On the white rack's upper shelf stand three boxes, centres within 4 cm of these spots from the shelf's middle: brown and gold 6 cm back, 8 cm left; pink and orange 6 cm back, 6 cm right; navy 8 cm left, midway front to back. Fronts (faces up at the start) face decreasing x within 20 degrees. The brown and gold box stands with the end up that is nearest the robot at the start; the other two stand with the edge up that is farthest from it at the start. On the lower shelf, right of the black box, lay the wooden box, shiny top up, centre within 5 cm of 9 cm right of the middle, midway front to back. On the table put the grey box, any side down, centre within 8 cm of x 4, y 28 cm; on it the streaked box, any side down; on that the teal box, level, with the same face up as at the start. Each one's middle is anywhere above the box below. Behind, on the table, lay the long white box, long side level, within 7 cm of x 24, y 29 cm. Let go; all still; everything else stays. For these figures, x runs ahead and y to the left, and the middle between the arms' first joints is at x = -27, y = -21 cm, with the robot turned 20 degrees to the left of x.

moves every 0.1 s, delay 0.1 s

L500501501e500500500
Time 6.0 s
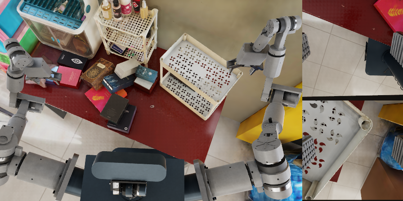C571 R600748366503600499600497493081e618724331 L383759358499600502600501500082e363739329

L499503501500500503500e499500499
L500505504501501505500e500500500
L501508506502501507500e500500499
L502511508503502509500e501500499
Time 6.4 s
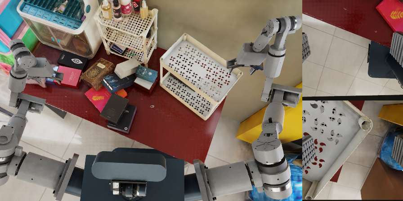C571 R600748366503600499600497493081e618724331 L384760360494600504600506499082e363739329

L503513510503503511500e501500500
L504515512504504513500e502500500
L505516515506506514500e502500500
L506518515507508515500e503501499
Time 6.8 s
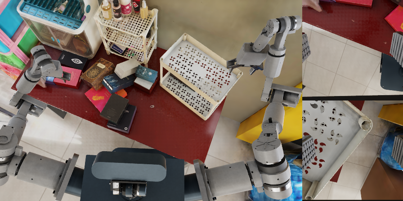C571 R600748366503600499600497493081e618724331 L387766366478597513597522495082e364738329

L507519516508509516500e504501499
L509520516508511516500e504501499
L512520515508513516500e504502499
L514520514509515516500e505502499
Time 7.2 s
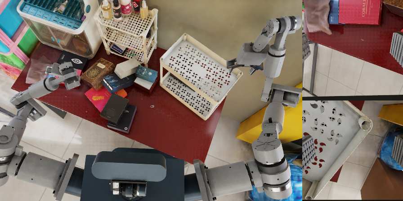C571 R600748366503600499600497493081e618724331 L393773374462587531589544486082e366739329

L517521513509517516500e505503498
L520522510509518515500e505504497
L523522507508519513500e504504497
L524522503507520513500e504504497
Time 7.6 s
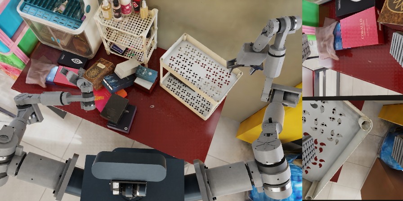C571 R600748366503600499600497493081e618724331 L402782380457571555572564474082e368740328

L524522499506520512500e504504497
L526523495505520510500e504505496
L525522493504519509500e503505496
L522521490503517508500e503504497
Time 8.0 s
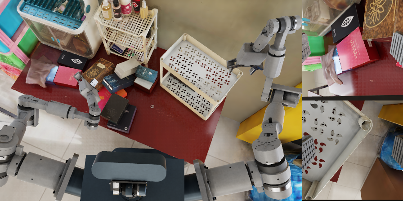C571 R600748366503600499600497493081e618724331 L415791379467559574551577462082e370742327

L518518489502514507500e503503497
L514514490501511505500e502503497
L510511492501508504500e500502498
L503506495500504503500e499501498
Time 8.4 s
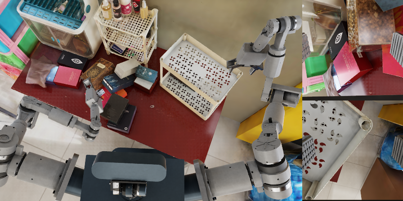C571 R600748366503600499600497493081e618724331 L423798375479554581536582455082e371743326

L499502498e498500499
L497500500
L497500500
L497500500
L497500500
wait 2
L499506502
L499511504501500500500
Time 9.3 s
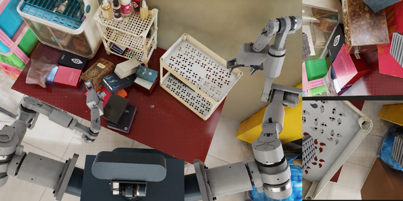C571 R600748366503600499600497493081e618724331 L424800374480554582533582454082e372744325

L498513504
L498513503
L498511503501500501500
L499511503
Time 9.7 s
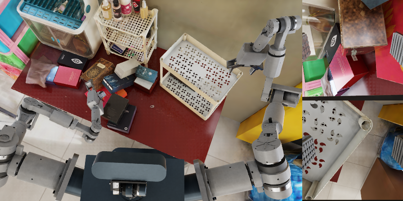C571 R600748366503600499600497493081e618724331 L423805376480553583533583455082e372745324

L499512503501499500500
L498511504
L499511503
L499509502501500501500
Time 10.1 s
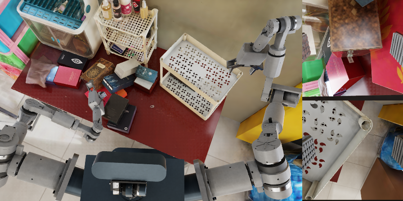C571 R600748366503600499600497493081e618724331 L423810378479552583533584456082e373746323

L499508502
L499505501
L499502503
L498501506
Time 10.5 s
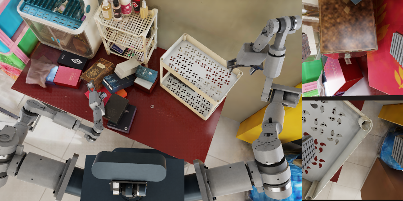C571 R600748366503600499600497493081e618724331 L423813378479551583533584457082e373746323

L497501506
L498501505
L498501505
L498500505
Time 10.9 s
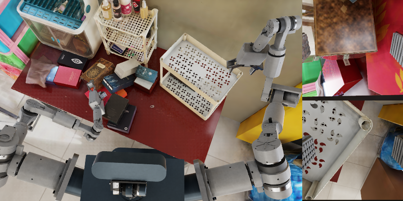C571 R600748366503600499600497493081e618724331 L422814380479551583532584456082e373746323

L498500504
L499500504
L499500503
L499501503
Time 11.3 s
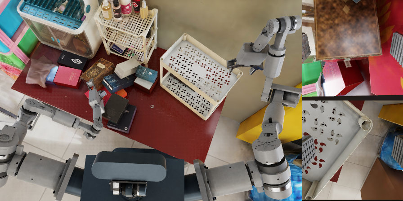C571 R600748366503600499600497493081e618724331 L422814381479551583532584456082e372745324

L499501503
L499500502
L499500502
L499500503
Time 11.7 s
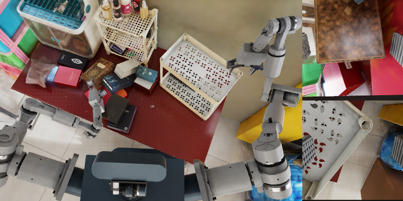C571 R600748366503600499600497493081e618724331 L422814382479551583532584456082e372745324

L499500503
L499500502
L499501502
L499501502
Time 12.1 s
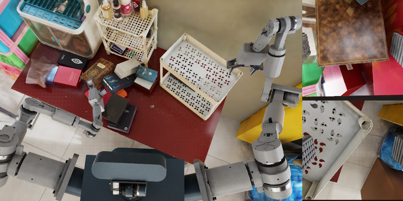C571 R600748366503600499600497493081e618724331 L422814383479551583533584456082e372745324

L499501502
L498500502
L499500502
hold
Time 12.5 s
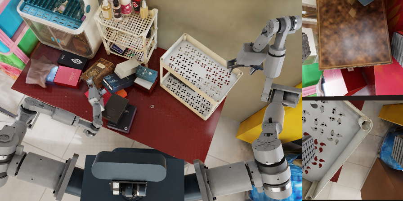C571 R600748366503600499600497493081e618724331 L421814384479551583533584457082e372745325

hold
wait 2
L499500501500500500460
L499500500500500500460
L499500500500500500460
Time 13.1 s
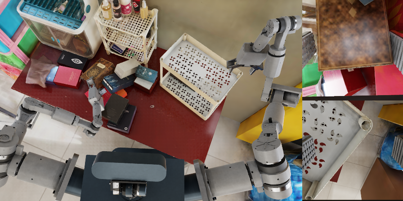C571 R600748366503600499600497493081e618724331 L421815385479552583533584456069e372744325

L500500500500500500460
L501500500500500500460
L500500500500500500460
hold
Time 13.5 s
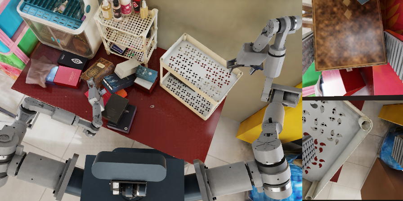C571 R600748366503600499600497493081e618724331 L421815384479552583533584456065e371744325

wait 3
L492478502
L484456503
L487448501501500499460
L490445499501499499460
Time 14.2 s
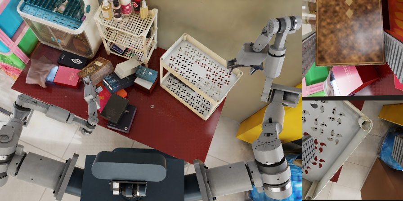C571 R600748366503600499600497493081e618724331 L417804385479552583531584455063e366740327

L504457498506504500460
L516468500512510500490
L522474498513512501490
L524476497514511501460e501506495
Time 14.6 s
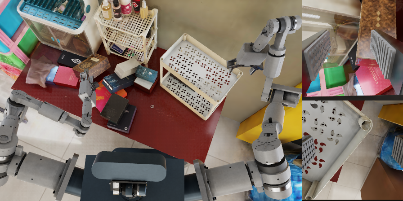C571 R600748366503600499600497493081e618724331 L420786385487541590528589463035e363736330

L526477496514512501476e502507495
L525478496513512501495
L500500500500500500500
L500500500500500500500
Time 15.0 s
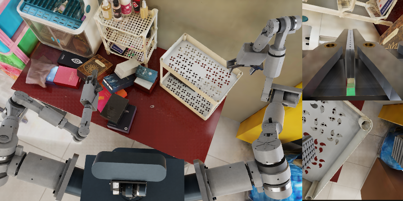C571 R600748366503600499600497493081e618724331 L429777383500526597523594475000e364737329

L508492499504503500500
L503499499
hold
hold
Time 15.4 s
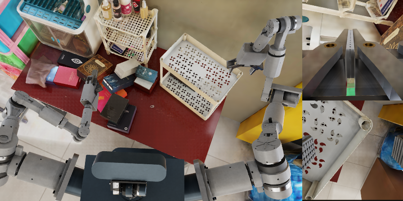C571 R600748366503600499600497493081e618724331 L430776383501524597522595477000e364737329

hold
L500500500500500499540
L500500500500500500540
L500500500500500500540
L500500500500500500540
L499500500500500500540
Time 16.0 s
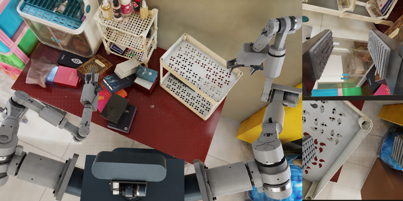C571 R600748366503600499600497493081e618724331 L430776383501524597522595477045e364737329

L500500500500500500531
L500500500500500500515
hold
hold
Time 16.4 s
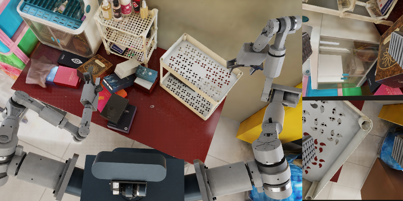C571 R600748366503600499600497493081e618724331 L430776383501524597522595477080e364737329

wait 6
L501500501501502500500e498498501
L502499504504505499500e493492504
L503499506506510498500e488484508
L503501506507515498500e483477511
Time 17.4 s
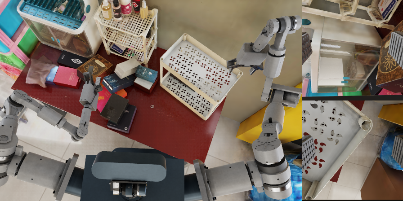C571 R600748366503600499600497493081e618724331 L431776384507520598523595479080e362734330

L499506504506517499500e481473511
L493515500504519501500e479469511
L485523495500520502500e477467509
L477528490496518504500e477468506
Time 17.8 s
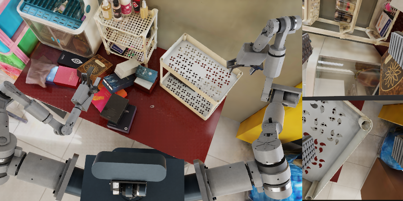C571 R600748366503600499600497493081e618724331 L430780384534513593520596479080e354723335

L469531487494516505500e478469504
L468529486492512505500e482474502
L471523487493508505500e486480500
L480515492495504503500e491488500
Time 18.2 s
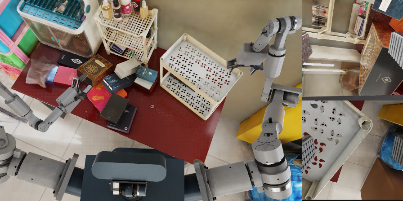C571 R600748366503600499600497493081e618724331 L418793378551525582508594467080e346712337

L491506497498502501500e496494500
L498501499
hold
hold
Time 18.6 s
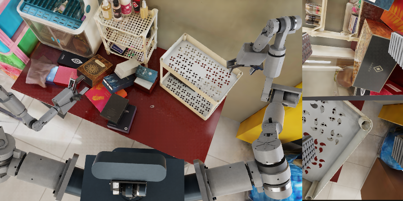C571 R600748366503600499600497493081e618724331 L415795377553527580506593464080e345709338

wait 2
L499504500499502502500e502497503
L497514504499508507500e508490510
L491522510499514513500e514483517
L482524514499515516500e517478519
L477520517500513516500e516479517
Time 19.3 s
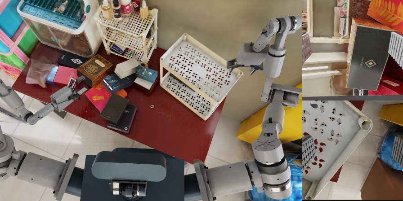C571 R600748366503600499600497493081e618724331 L412802380560537572488592463080e348704341

L482511513500508511500e511486511
L492503506500503505500e505493505
hold
hold
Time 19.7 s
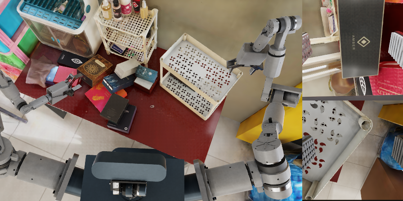C571 R600748366503600499600497493081e618724331 L406807385561544566473590465080e352699346

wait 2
L503504503
L506509506501501500500
L508510507
L507510506
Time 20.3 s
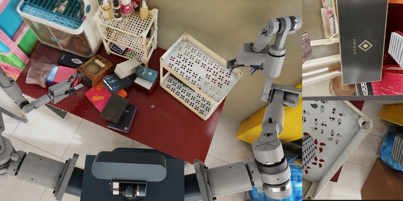C571 R600748366503600499600497493081e618724331 L408808386562543566472590466080e354701346

L507510507
L507509506
L506509505
L504505503
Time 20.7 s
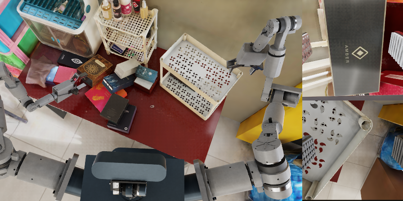C571 R600748366503600499600497493081e618724331 L411812389562544566472590467080e358704346

L504503503
L504504505
L505504506
L504503505
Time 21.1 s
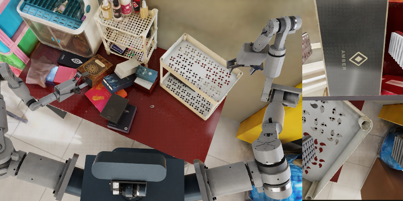C571 R600748366503600499600497493081e618724331 L412814391562544566472590467080e360706347

L505503504
L504503504
L503502503
L503502503
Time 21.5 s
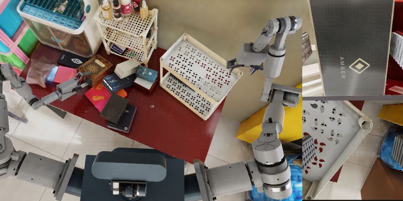C571 R600748366503600499600497493081e618724331 L414815393562544566472590467080e361707347

L503502503
L502502503
L502502502
L502501502
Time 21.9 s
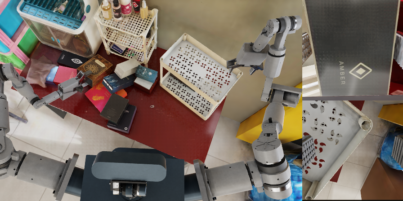C571 R600748366503600499600497493081e618724331 L415816394562544566472590467080e362707347

L502501502
L501501502
L501501501
L501501501
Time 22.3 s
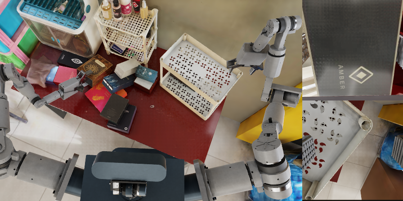C571 R600748366503600499600497493081e618724331 L416817395562544565472590467080e363708347

L502501502
L502501502
L501501501
L501501501
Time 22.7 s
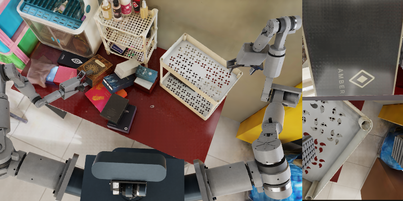C571 R600748366503600499600497493081e618724331 L417817395562544565472590467080e364708347

L502502501
L502502502
L501501502
hold
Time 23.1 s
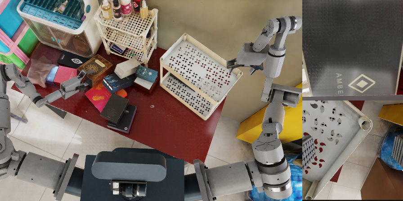C571 R600748366503600499600497493081e618724331 L417818396562544565472590467080e364709347

hold
hold
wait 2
L500500500501500499460
L500500500501500499460
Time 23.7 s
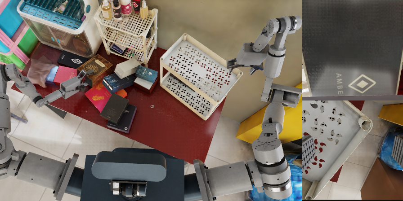C571 R600748366503600499600497493081e618724331 L417818396562543566472590467075e364709347

L500501499500500500460
L501500500500500501460
L500500500500500500460
L500500500501501500460
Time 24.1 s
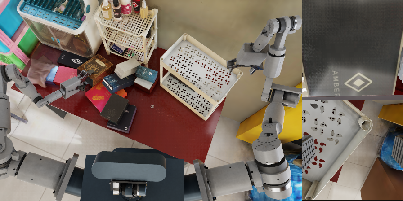C571 R600748366503600499600497493081e618724331 L418817397562542566474591466065e364709347

hold
hold
hold
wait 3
L501479494
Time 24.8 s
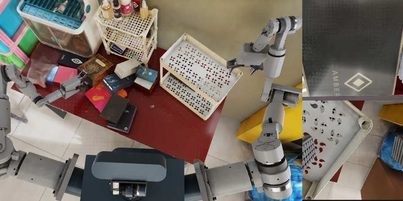C571 R600748366503600499600497493081e618724331 L418817397562542566474591467065e364708347

L502457487
L501450486500499500460
L503448485500499499460
L503469493500499498460
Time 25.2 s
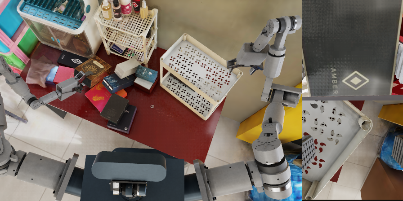C571 R600748366503600499600497493081e618724331 L418804388561545565471589465062e359697349

L501491500500499499460
L500498502
L500498501
hold
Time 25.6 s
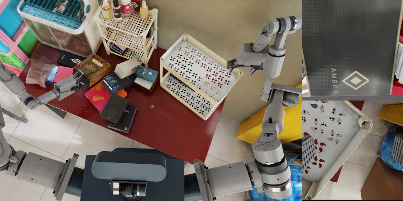C571 R600748366503600499600497493081e618724331 L418799387561545565471589465062e356690349

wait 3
L499485499504503502490e494490499
L497452495514510506490e481469494
L497427491522513508490e471456487
L498436493518510505490e475464487
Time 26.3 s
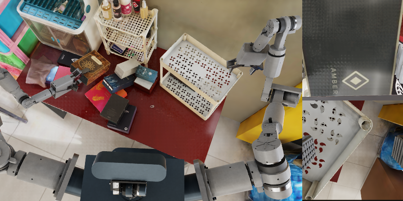C571 R600748366503600499600497493081e618724331 L417785386566539564464591482062e352684348

L499473498507503501490e489484494
L499494501
hold
hold
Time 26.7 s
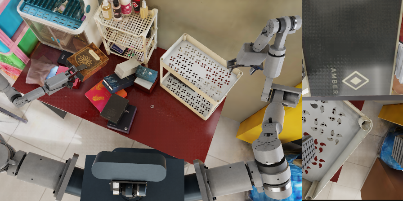C571 R600748366503600499600497493081e618724331 L417774385569533565461592494062e347676345

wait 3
L507496501501503500490e504497502
L529484503505510500490e515490508
L555469503510519500490e530482515
L576456498514528501490e543471518
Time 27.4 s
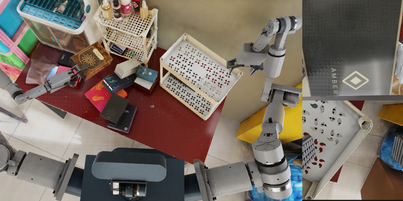C571 R600748366503600499600497493081e618724331 L425769385575530558461592503062e352673347

L589448490517535503490e556461518
L591444481521540506490e567451513
L586446472524542511490e574443504
L576450469528543515490e579435491
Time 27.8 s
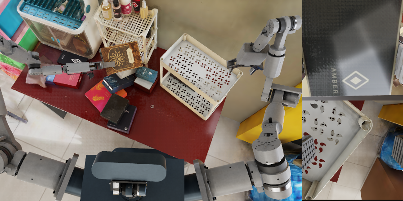C571 R600748366503600499600497493081e618724331 L461748377595525517470583547062e376656352

L561456470530542519490e580434477
L545463477532538522490e576436464
L532466487533534524490e571441454
L521468497531527524490e562451449
